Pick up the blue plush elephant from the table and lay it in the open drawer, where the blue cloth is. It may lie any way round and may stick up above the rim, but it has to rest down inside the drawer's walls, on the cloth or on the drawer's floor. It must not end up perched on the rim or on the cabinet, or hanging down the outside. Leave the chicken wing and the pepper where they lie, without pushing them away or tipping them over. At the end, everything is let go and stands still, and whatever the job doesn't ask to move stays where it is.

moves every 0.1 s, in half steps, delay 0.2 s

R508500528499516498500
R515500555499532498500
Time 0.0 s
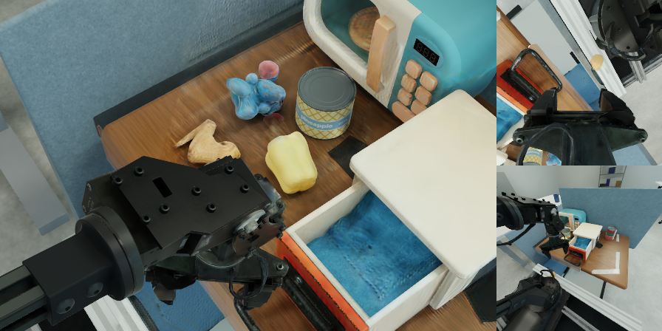C555 R490619300484598506401484497051

R514504571498530501500
R515502578497528499500
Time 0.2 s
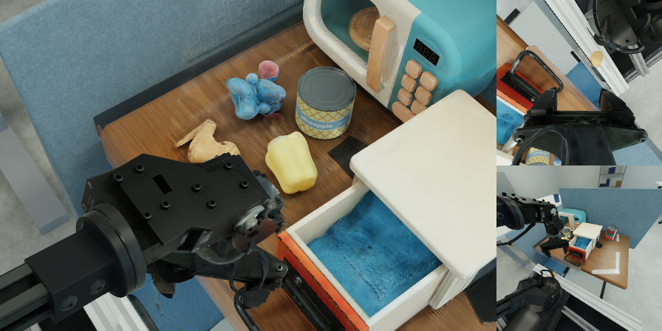C555 R491620304484598508402483511051

R513502565497522499500
R512504563498520501500
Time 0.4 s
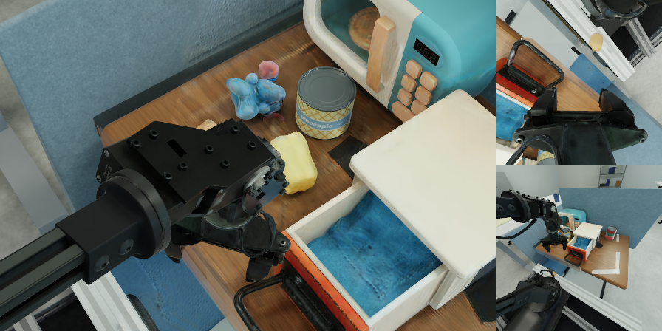C555 R492620312485598509404483523051

R516504570500526500500
R516506566499522498500
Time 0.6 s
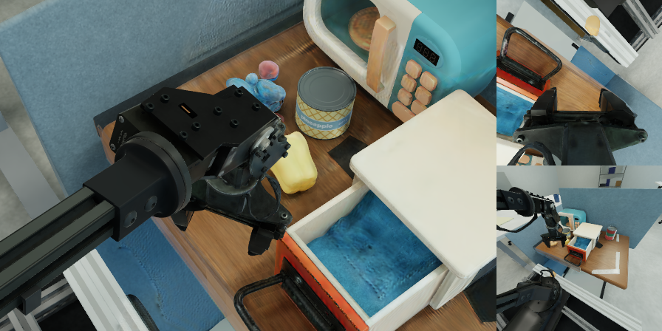C555 R493620319485598510407483533051

R514506567499522498500
R515506573497526499500
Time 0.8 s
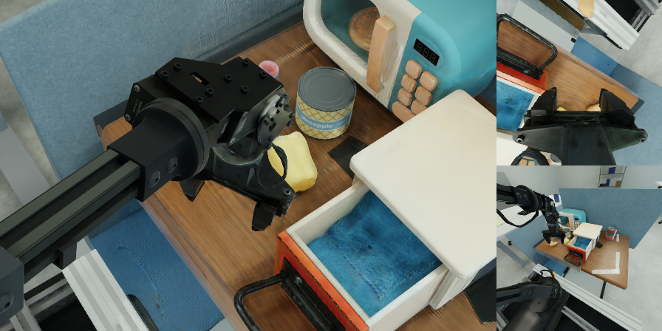C555 R494621324486598510409483539051

R514506567497522499500
R514510567499522498500
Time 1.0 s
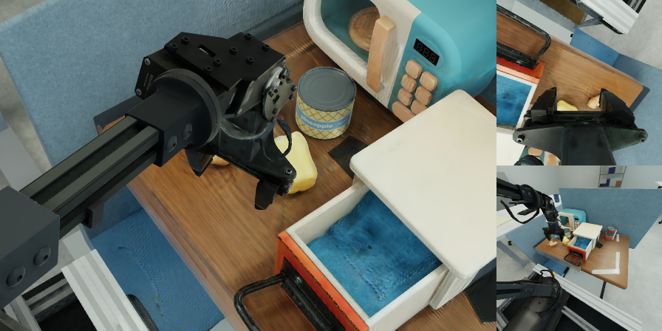C555 R496621332487599511415484550051

R515508573499526498500
R514508567500524500500
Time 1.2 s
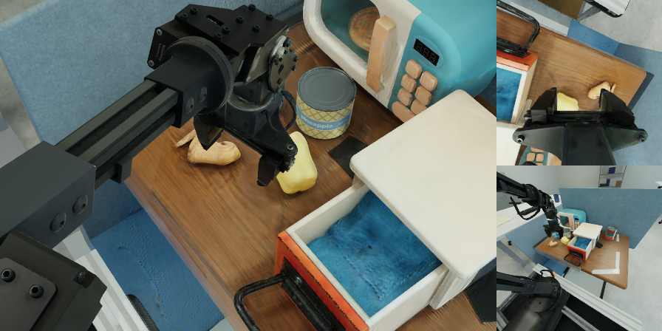C555 R497621338489599511420484558051

R512512566498524501500
R514514571496528500500
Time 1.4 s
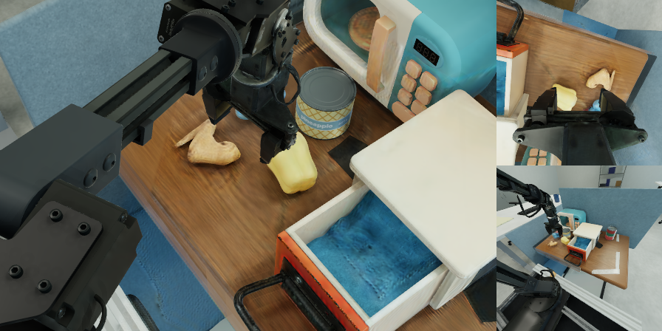C555 R498622345490599512426484565051

R512514562496522500500
R510514558497522499500
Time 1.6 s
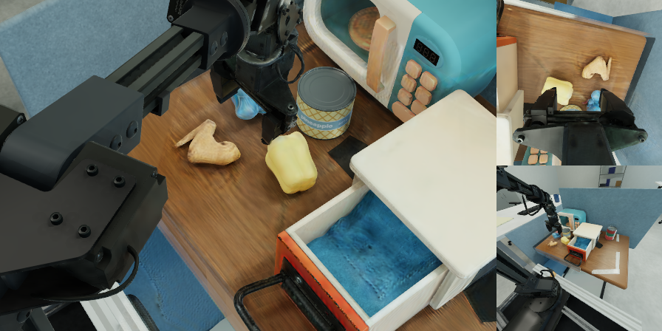C555 R499622351491599513432484571051

R510514554496524500500
R511514551496520500500
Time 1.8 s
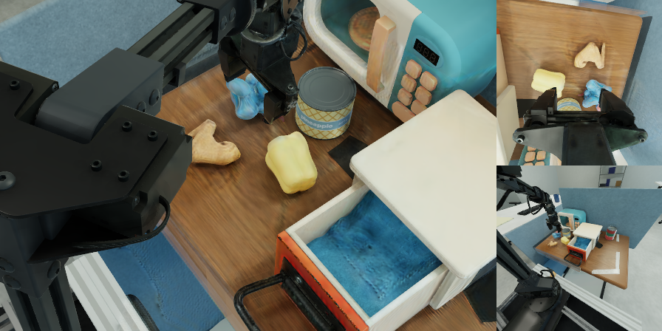C555 R500623357492599514440485578051

R508512534497512499500
R508512528497514499500
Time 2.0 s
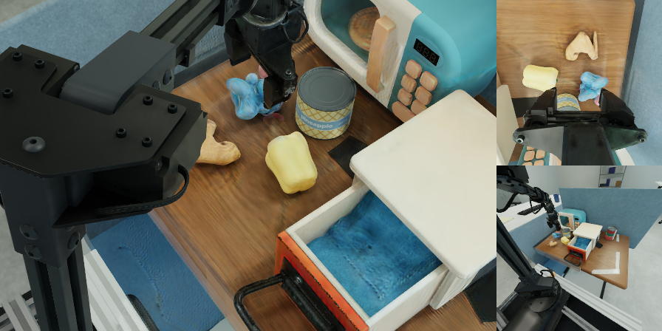C555 R501624362493599513445485582051

R507510526497520499500
R506512524497516499500
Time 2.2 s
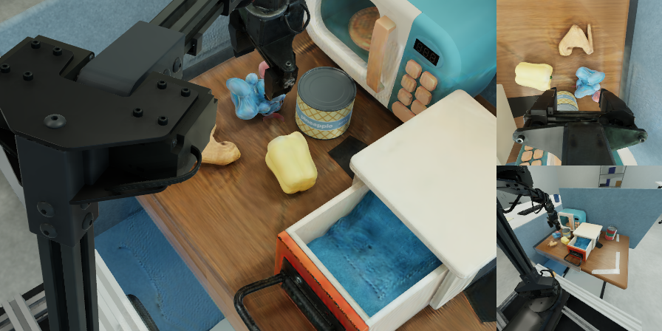C555 R502625364494599513450485585051

R506508520497514499500
R506508515497510499500
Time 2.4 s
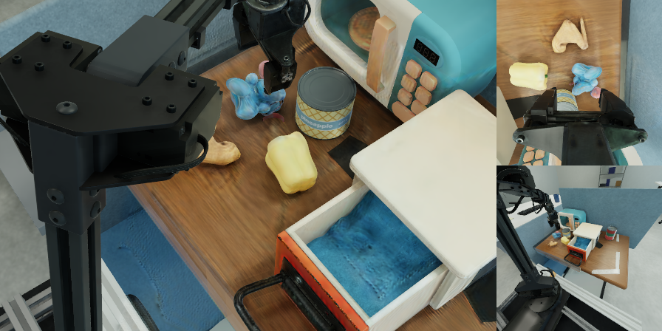C555 R502625366495599513454486587051

R505510513498514501500
R505510513497520499500
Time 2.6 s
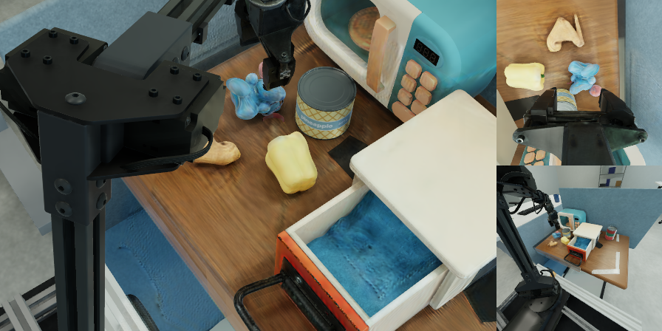C555 R502626368495599513459486590051

R506510515497522499500
R505510513497516499500
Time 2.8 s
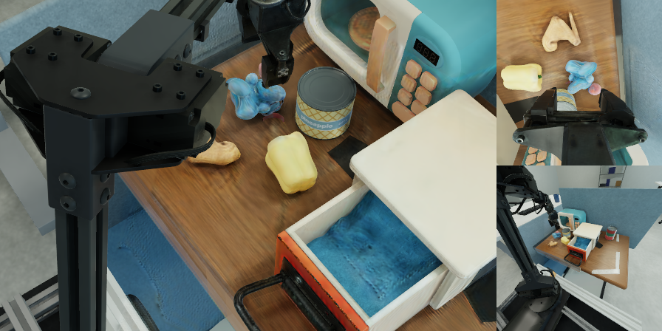C555 R503626369496599513466486593051

R504508507497506499500
R504504503
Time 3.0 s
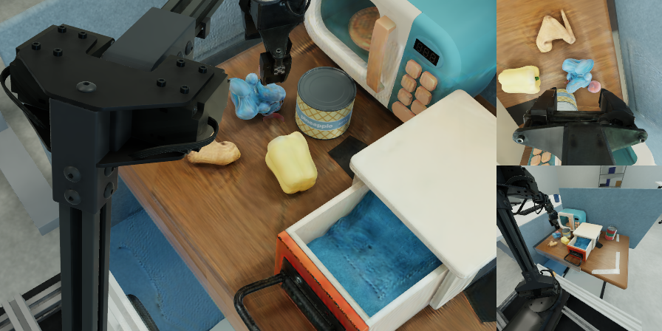C555 R503627370497599513471487595051

R501504502
R504502503
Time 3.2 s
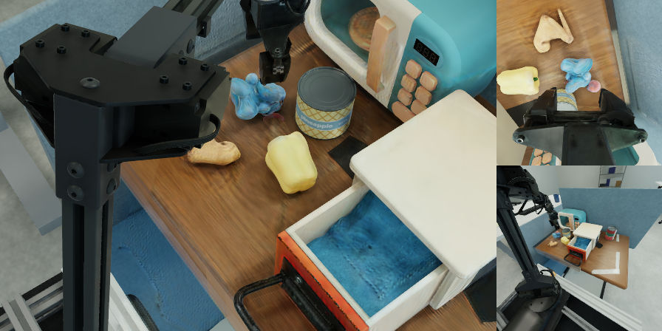C555 R503627370497599513471487595051

R504504503
hold
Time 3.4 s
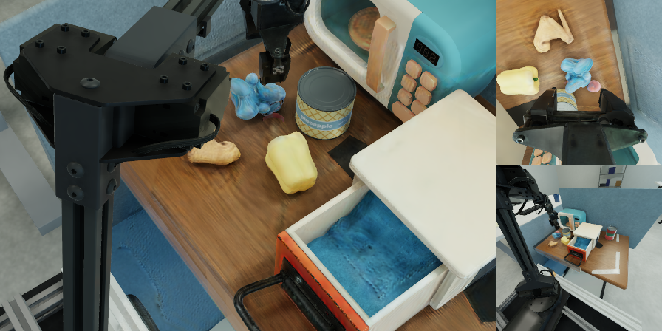C555 R503627370497599513471487595051

hold
hold
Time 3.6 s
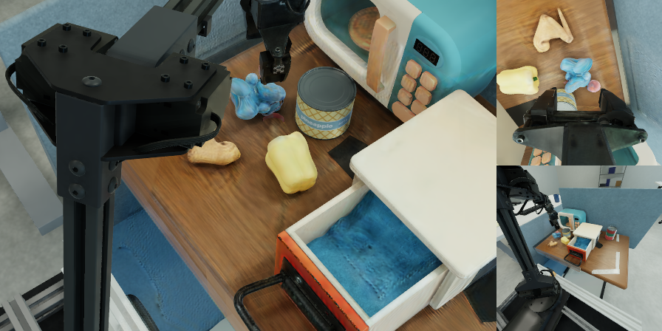C555 R503627370497599512471487595051

hold
R502524495501494502500
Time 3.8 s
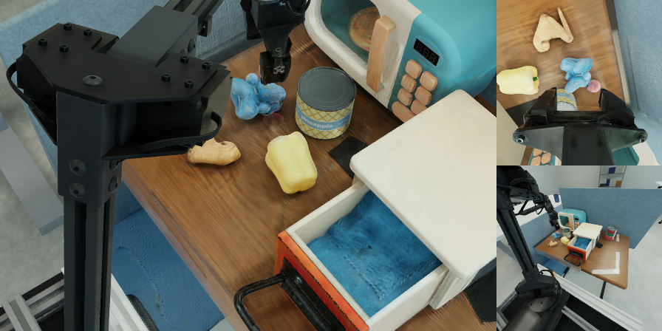C555 R503627370497599513470487595051

R503550489502486504500
R502558495502486504500
R495564496497488504500
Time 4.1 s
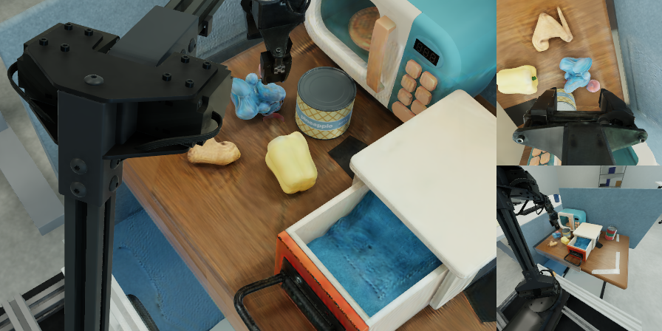C555 R503631371497599514465486592051

R488558504499492503500
R480554506
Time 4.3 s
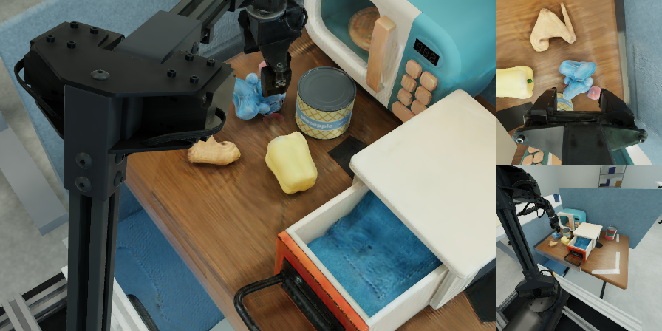C555 R503635371497599514462486591051

R486544503
R493534499
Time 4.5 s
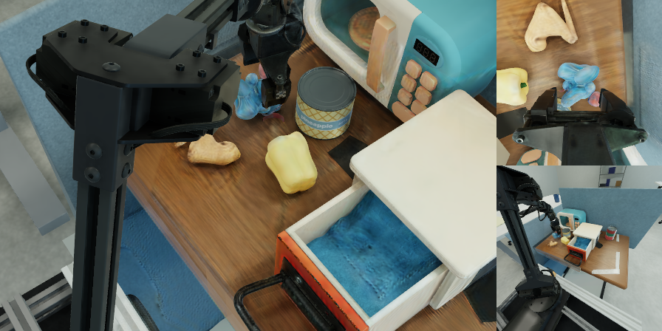C555 R503641372497599513461486591051

R495520498499500503460
R495510496499500503460
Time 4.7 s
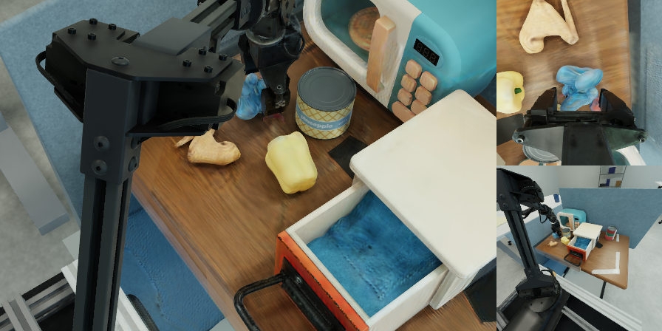C555 R503643372497599513461486591051

R495506496501500502460
R495508496499500503460
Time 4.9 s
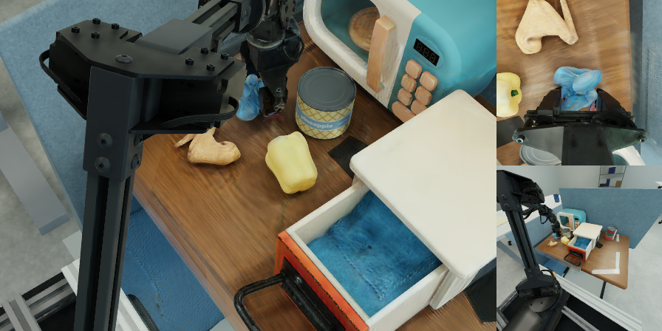C555 R502644372496599513461486591040

R495506496499500503461
R498466496500498500490
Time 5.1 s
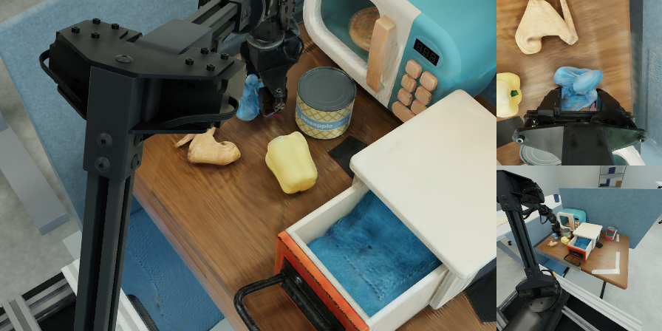C555 R502644372496599514461486591039

R500428496500494496490
R514408470497492495490
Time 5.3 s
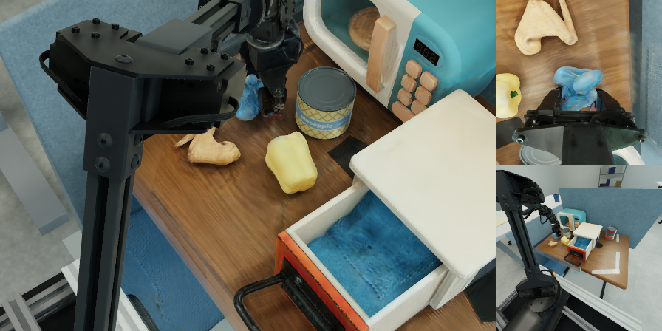C555 R502644372496599513461486591039

R524406447497490495490
R523440461499494498490
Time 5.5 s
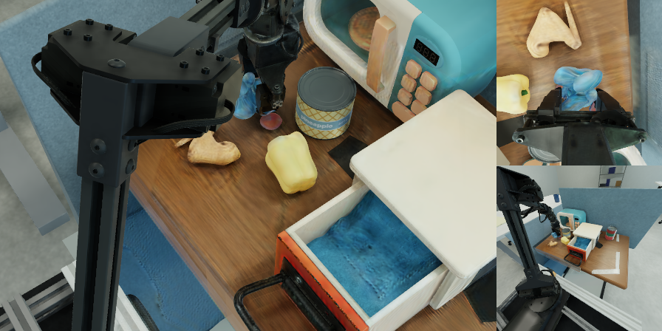C555 R501633368496599510457489590039

R512476485
R503496494
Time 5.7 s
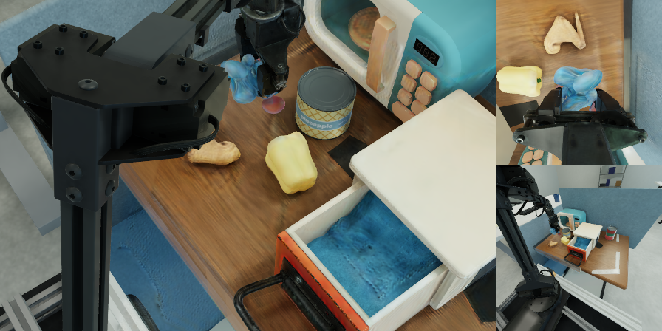C555 R503627366497599512456488589039

R500498496
R500498496
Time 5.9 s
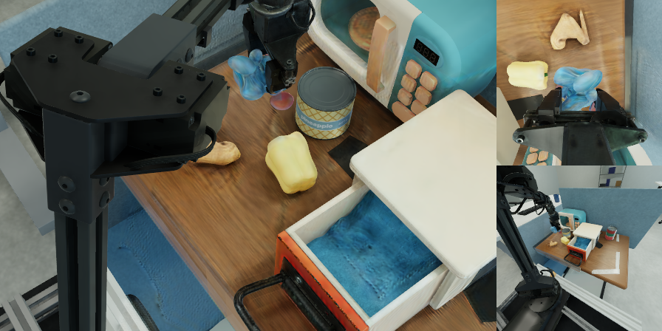C555 R504627366497599512456488589039

R501498497
hold
hold
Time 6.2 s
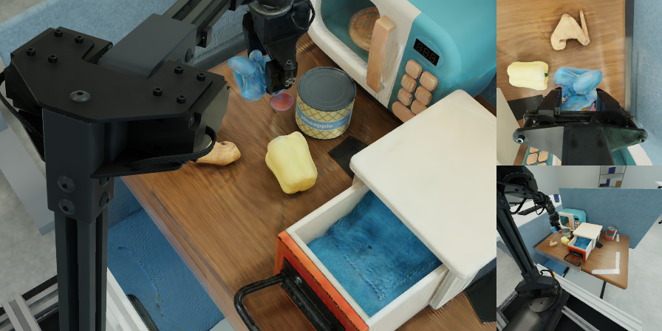C555 R503627366496599511456488589039

hold
R513474464498496496490
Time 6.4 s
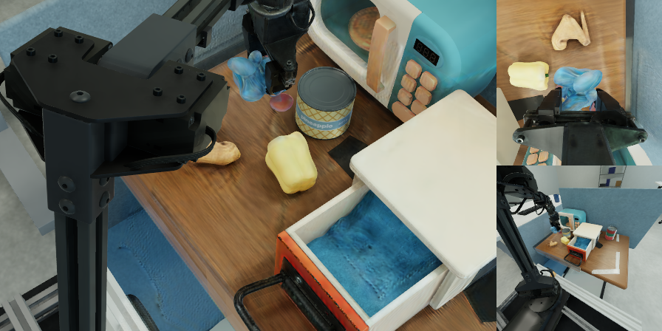C555 R503627364496599510454489588039

R525450431495492496490
R533444424497494495490
R534456431500494496490
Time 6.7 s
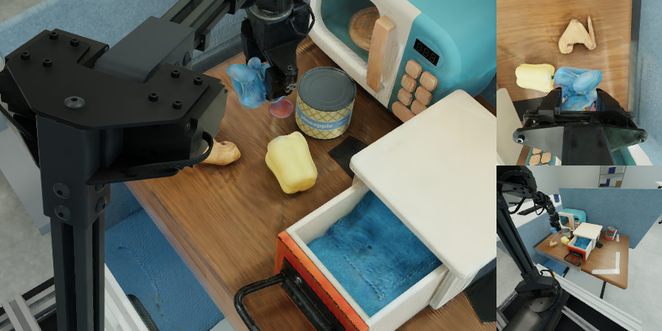C555 R506623357497600508451492587039

R528468436498494496490
R528472436498496496490
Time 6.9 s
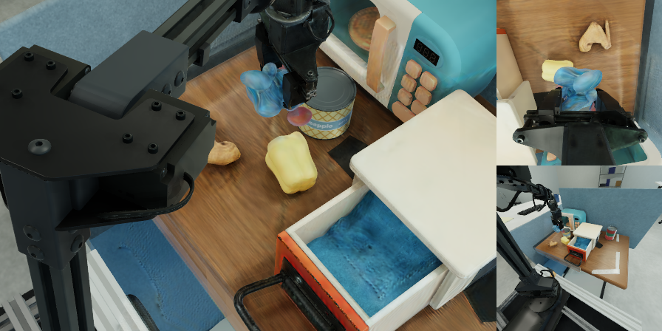C555 R508620352497600507449493586039

R530476433498496496490
R529480431496496497490
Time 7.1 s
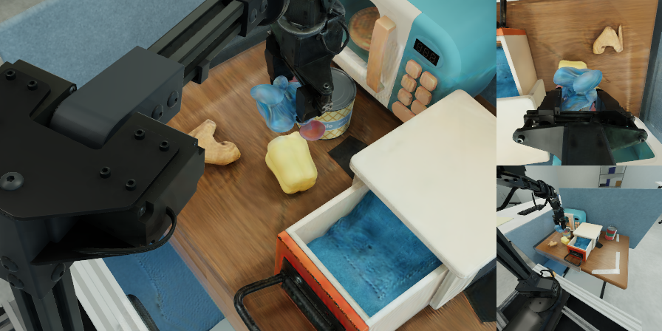C555 R511617344498600506446494584039

R530484433498496496490
R532490432500494496490
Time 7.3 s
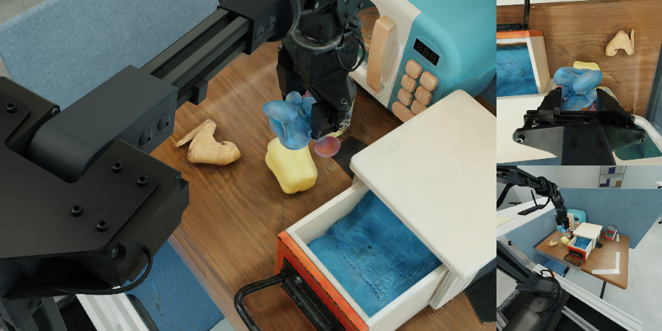C555 R514615337499600504444496583039

R531492434499496494490
R530504437499496494490
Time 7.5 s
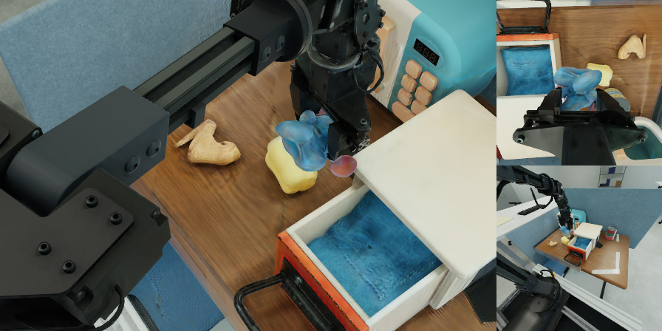C555 R517615330499600503442497581039

R530518437497494495490
R529524438498496496490
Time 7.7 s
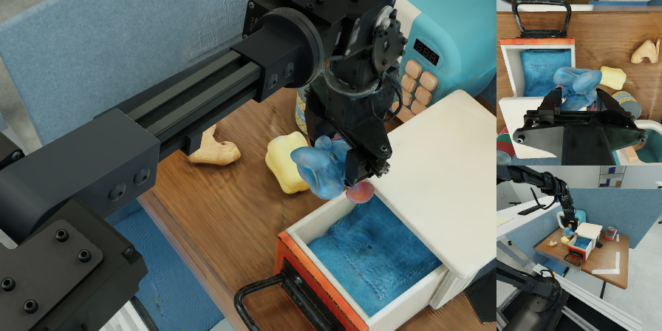C555 R519615326499600502440498580039

R521538458498498496490
R514548475498498496490
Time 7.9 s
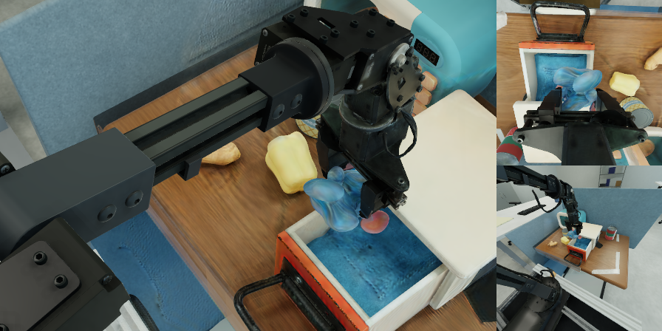C555 R522619319500600500438500578039

R510546484
R507540487498498501490
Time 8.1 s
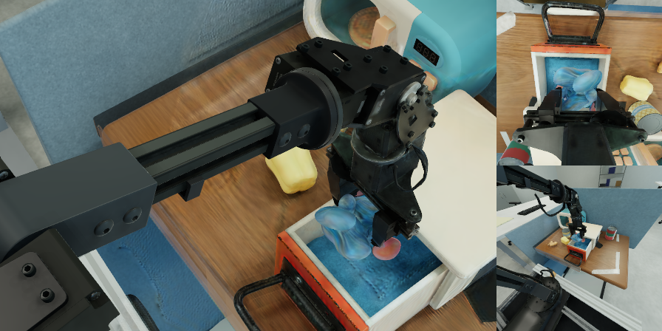C555 R523623317502600501437501578039

R504534491
R503530496499502498490
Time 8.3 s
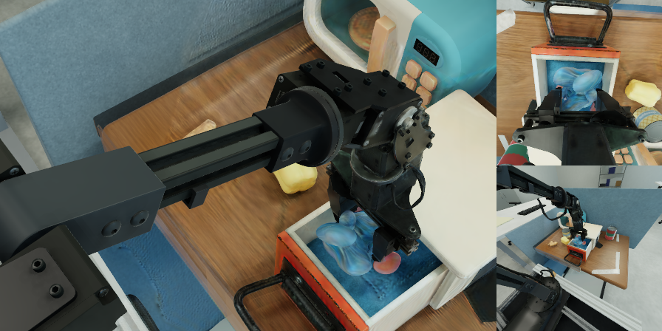C555 R523627316502600500436501577039

R504526498
R504520498
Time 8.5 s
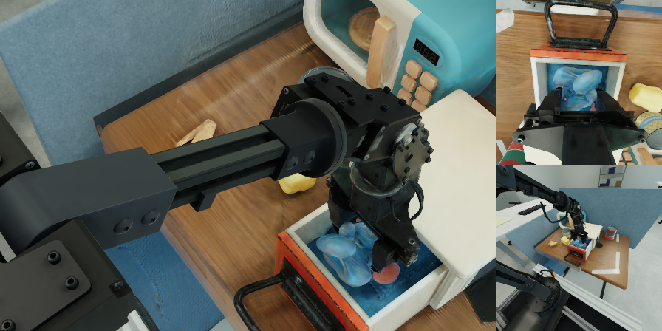C555 R523629315502600500436501577039

R503516501500502500490
R502516499
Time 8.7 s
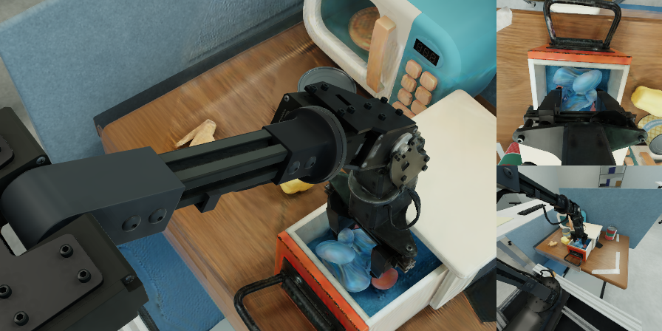C555 R523631315502600500436501577039

R502518499
R504518500
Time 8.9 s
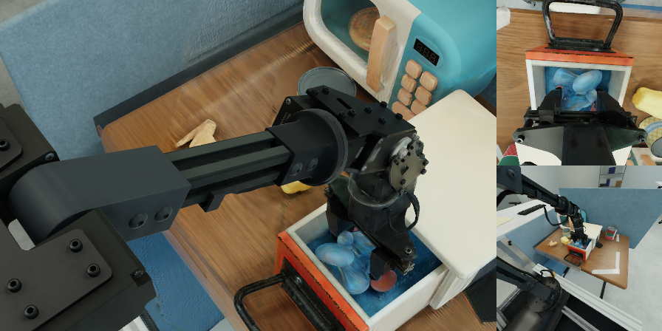C555 R523632315501600500436501577039

R504514500
R504508500
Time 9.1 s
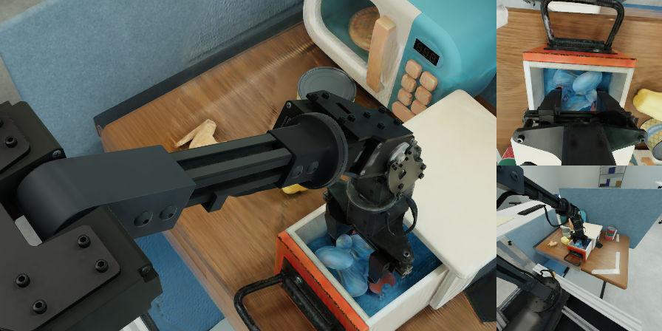C555 R523634315502600500436501576039

R502504499
R501504497
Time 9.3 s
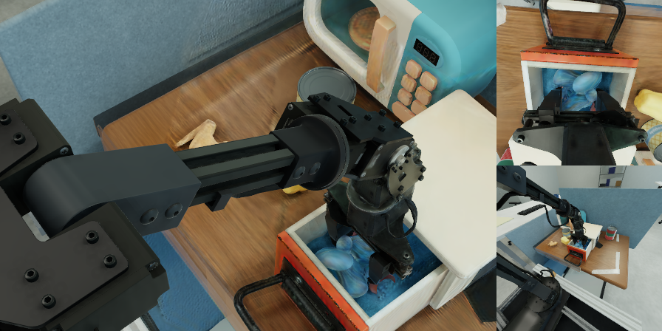C555 R523634315502600500436501576039

R502504499
R502504499
R502504499
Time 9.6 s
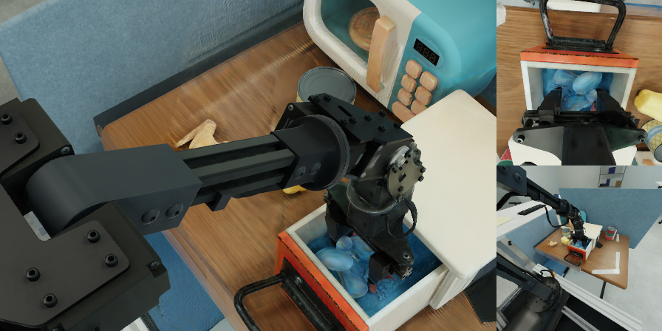C555 R523634315502600500436501577039

hold
hold
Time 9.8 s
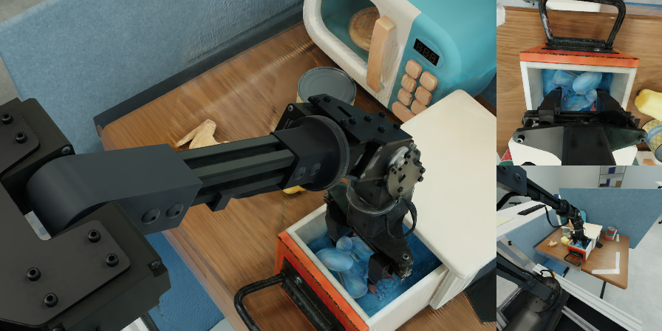C555 R523634315502600500436501577039

R502500499500500500514
R502500499500500500512
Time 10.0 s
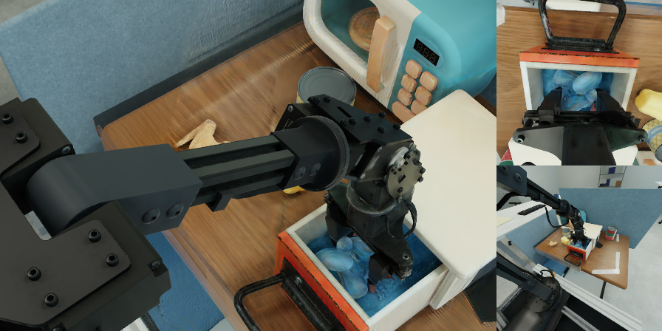C555 R524634315502600500436501577039

R502502499500502500511
hold
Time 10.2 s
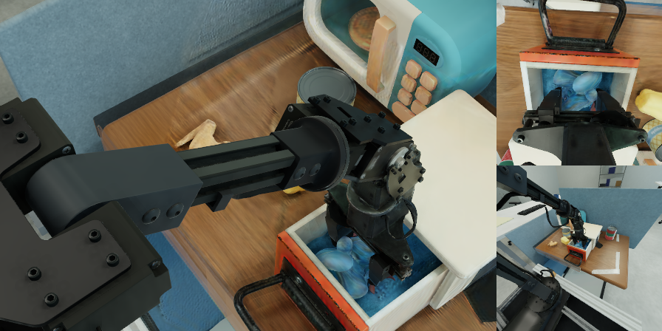C555 R524635315502600500437501577049

hold
hold
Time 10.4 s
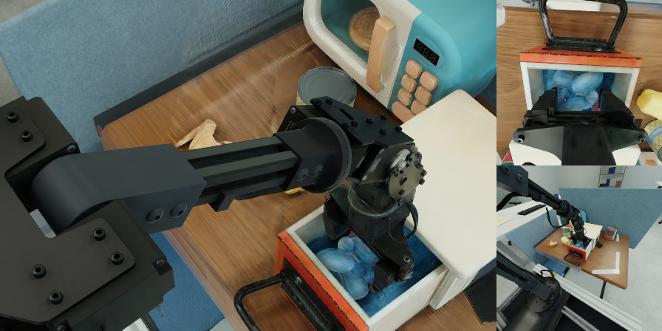C555 R524635315502600500437501578050

hold
R501466502502500499500
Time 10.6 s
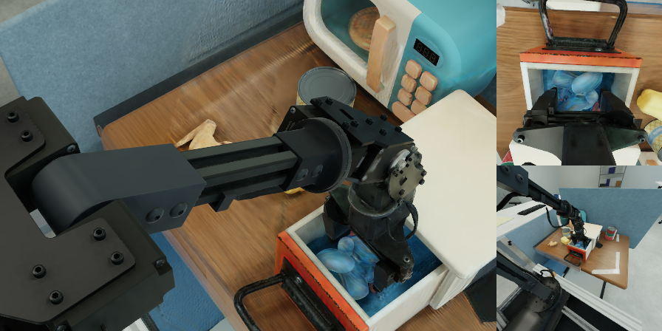C555 R524635315502600500437501578050

R500436504504498498500
R499400512505496497500
R501378515506494495500
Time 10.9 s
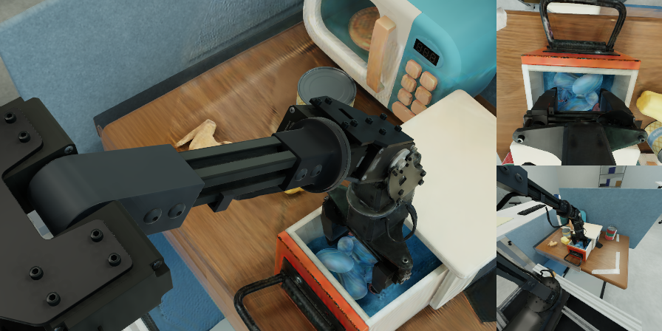C555 R522629314499600497437502578050

R503416514506494495500
R503468510505498497500
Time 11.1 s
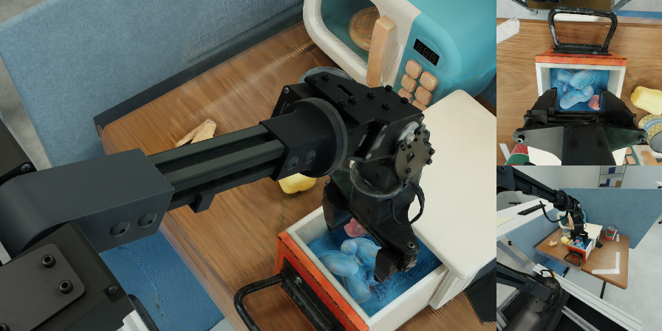C555 R523619314501600498438502578050

R498490505
R498492505
